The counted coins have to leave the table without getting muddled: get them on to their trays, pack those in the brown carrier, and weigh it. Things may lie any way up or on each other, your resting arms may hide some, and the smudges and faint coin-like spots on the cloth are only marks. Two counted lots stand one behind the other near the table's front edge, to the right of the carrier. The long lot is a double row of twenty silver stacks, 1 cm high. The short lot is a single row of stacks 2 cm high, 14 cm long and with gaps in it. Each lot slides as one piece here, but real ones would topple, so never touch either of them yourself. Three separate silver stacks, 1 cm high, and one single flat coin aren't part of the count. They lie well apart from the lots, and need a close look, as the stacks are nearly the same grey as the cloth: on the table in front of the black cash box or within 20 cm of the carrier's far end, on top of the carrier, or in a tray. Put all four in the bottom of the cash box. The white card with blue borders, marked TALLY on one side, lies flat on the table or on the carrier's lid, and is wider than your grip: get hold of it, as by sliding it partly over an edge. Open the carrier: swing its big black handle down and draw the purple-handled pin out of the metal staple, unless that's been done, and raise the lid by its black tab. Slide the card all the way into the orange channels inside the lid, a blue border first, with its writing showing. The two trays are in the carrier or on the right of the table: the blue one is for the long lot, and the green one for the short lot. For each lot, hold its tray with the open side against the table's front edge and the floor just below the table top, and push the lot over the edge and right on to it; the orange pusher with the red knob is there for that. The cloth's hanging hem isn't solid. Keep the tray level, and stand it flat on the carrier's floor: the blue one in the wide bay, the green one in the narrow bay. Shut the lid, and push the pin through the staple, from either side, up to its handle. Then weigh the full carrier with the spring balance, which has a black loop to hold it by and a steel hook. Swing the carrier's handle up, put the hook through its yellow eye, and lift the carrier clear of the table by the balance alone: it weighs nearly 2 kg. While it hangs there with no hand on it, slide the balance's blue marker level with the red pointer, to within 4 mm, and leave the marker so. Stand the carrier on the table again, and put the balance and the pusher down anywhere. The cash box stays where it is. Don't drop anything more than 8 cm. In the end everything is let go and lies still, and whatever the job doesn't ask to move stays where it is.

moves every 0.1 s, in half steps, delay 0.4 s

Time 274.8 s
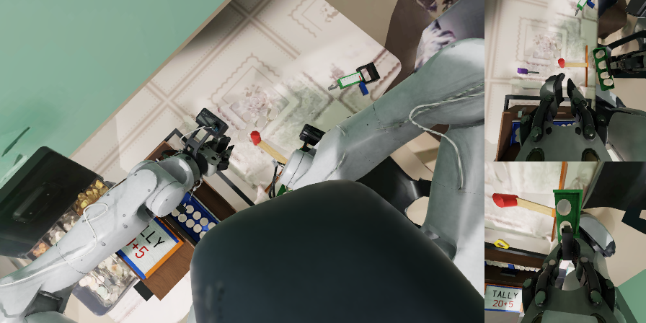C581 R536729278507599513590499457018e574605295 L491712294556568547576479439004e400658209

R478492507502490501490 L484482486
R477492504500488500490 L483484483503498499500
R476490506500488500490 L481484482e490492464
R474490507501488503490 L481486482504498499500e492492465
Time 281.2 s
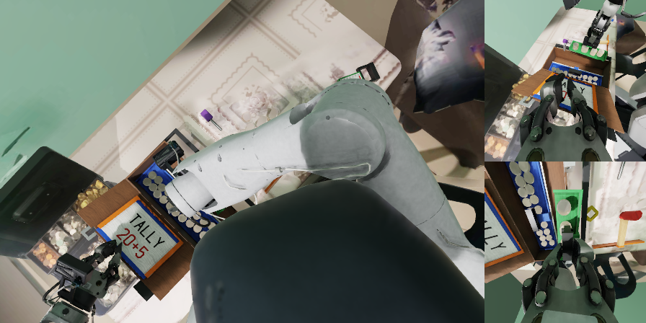C581 R471723272491599512574499567018e531606279 L425706235539539583591497458004e398604162

R488506493500494500490e503526514 L486522486
R494502493 L486524486503498499500
L486524486
L487526484500498500500
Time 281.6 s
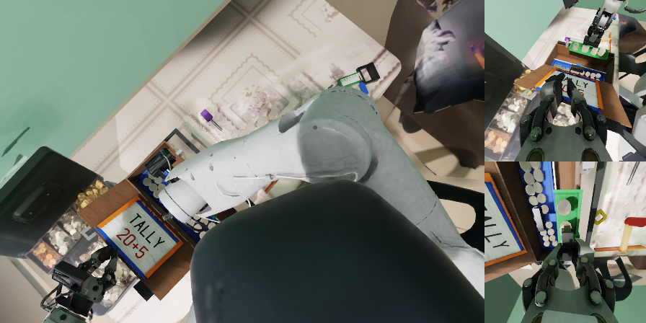C581 R467725269490599511569499572018e529608277 L422709232538537584591498459004e396608162

L486524486502498501500
L486524486
Re507510509 L486526486503498499500
Re507512511 L486524486
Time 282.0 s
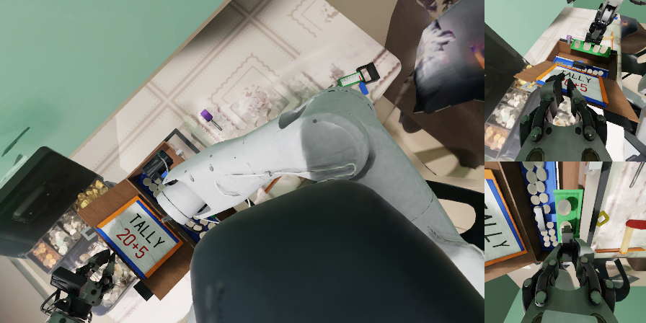C581 R466726269490599511568499573018e529611279 L419714229538536586592498460004e395613163

L492516493
L492514493500498500500
L490516492
L489518490503498499500
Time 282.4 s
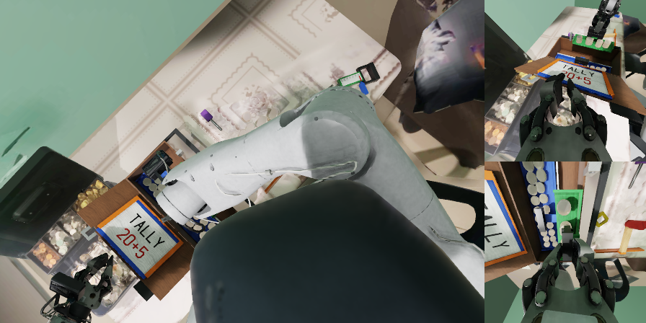C581 R466726269490599511568499573018e529612280 L416718226537534587592499461004e394617164

L490516492
L492516493
L494514493
L494512493500498500500
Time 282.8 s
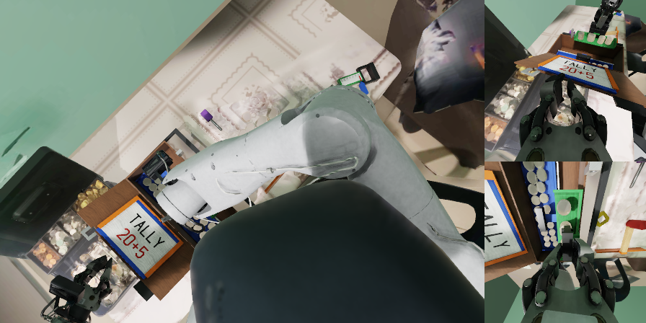C581 R466726269490599511568499573018e530612280 L414721225536533587593499462004e394620164

L494510493
L493510495
L495510496503498499500
L495510496
